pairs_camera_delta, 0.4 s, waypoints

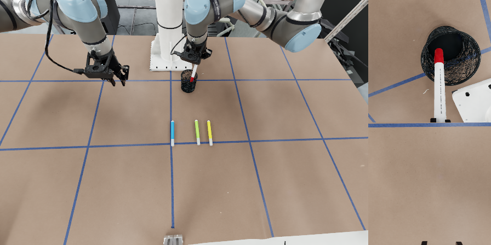R -289 -174 645, -5 42 91, -100 3 -7, 40. L 69 -325 739, 10 7 99, -93 -34 11, 15. Camera 703, 5 -42 -91

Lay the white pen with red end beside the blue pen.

R: position x=+0 y=+0 z=+0 | L: position x=+8 y=-37 z=-47 rotation rx=-20.0 ry=-9.9 rz=-6.4 grip=-14
